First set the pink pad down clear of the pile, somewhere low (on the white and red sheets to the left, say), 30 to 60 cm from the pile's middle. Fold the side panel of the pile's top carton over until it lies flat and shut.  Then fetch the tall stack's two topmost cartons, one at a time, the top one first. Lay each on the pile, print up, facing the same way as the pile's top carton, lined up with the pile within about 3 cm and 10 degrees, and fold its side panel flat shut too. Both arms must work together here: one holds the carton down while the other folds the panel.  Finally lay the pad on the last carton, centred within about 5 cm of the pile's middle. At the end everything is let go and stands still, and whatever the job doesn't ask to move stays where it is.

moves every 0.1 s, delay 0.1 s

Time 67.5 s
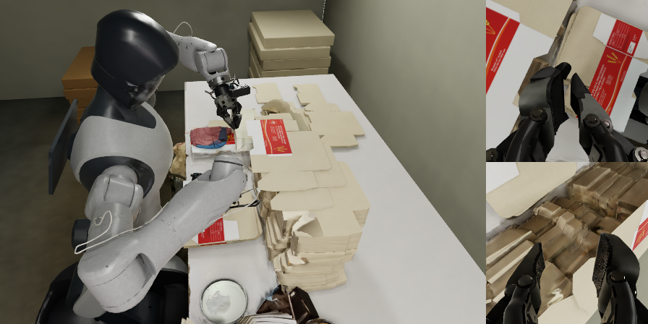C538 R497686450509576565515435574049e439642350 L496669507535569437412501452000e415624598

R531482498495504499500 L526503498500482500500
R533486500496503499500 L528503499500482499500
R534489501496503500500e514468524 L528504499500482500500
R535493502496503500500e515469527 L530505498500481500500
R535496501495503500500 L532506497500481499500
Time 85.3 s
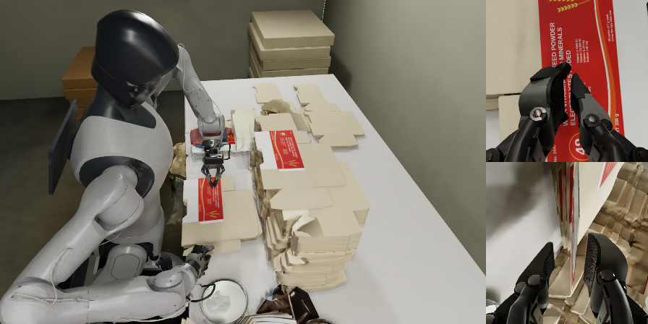C538 R472738431531544584491413548035e380682356 L471733499501569428400502500000e431646601

R500500500500500500508 L498511500
R505487504498497503500 L499508500
R509474509496493506500e528492484 L498506500
R509474510496493503500e527493485 L498504500
R508478515496492504500 L498503500
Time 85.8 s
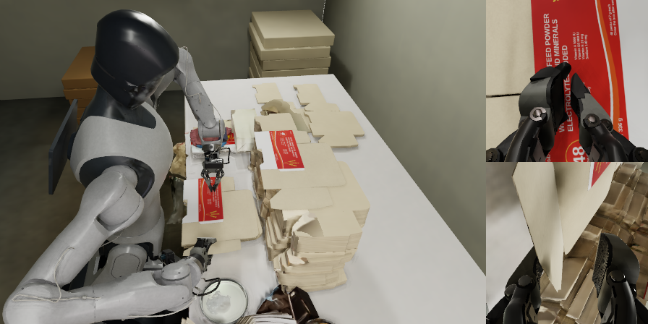C538 R474733432526547584495413550049e384680353 L471737499501569427400502500000e433648600

R509477521496491507500 L498503500e504495497
R510476529495489506500 L498503501e504495497
R509481533494489505500 L497503502
R504489524496492503500 L498503502
R502497525496492504500 L498503501
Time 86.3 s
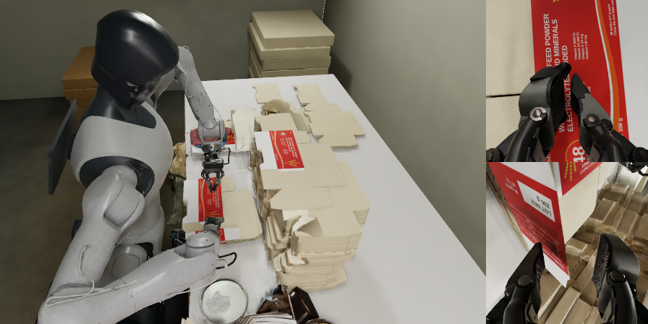C538 R478722444508555583497417555049e411674345 L471737499501568427400502501000e434647599

R502502531496493506500 L498503501
R500504528495492505500 L498503501
R497512526496495502500 L498503501
R497517527 L498502501
R493515519 L498502501
